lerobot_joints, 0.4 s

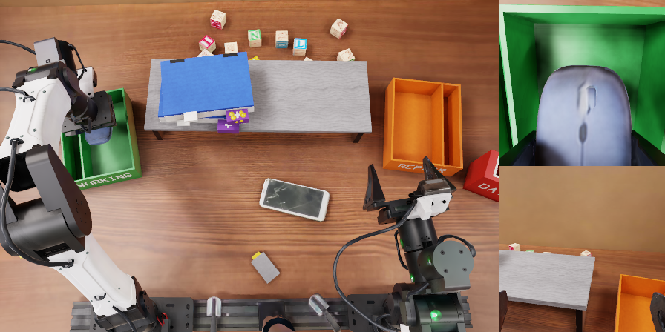R joints 1 0 0 0 -7 0, 244 -227 203, 99 13 -1, 13 -99 -1, 95. L joints 15 114 85 -51 0 3, 398 362 76, 18 3 -98, 20 -98 0, 58. Camera 24 27 902, 31 1 -95, -2 -100 -2
{"right_j1.pos": 1.2, "right_j2.pos": 0.3, "right_j3.pos": 0.1, "right_j4.pos": 0.1, "right_j5.pos": -6.5, "right_j6.pos": 0.3, "right_grip.pos": 100, "left_j1.pos": 15.5, "left_j2.pos": 114.1, "left_j3.pos": 84.8, "left_j4.pos": -50.6, "left_j5.pos": 0.2, "left_j6.pos": 3.1, "left_grip.pos": 61}

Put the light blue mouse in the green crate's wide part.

{"right_j1.pos": 1.2, "right_j2.pos": 0.3, "right_j3.pos": 0.1, "right_j4.pos": 0.1, "right_j5.pos": -6.5, "right_j6.pos": 0.3, "right_grip.pos": 100, "left_j1.pos": 15.5, "left_j2.pos": 117.7, "left_j3.pos": 83.4, "left_j4.pos": -49.1, "left_j5.pos": 0.7, "left_j6.pos": 3.0, "left_grip.pos": 56}
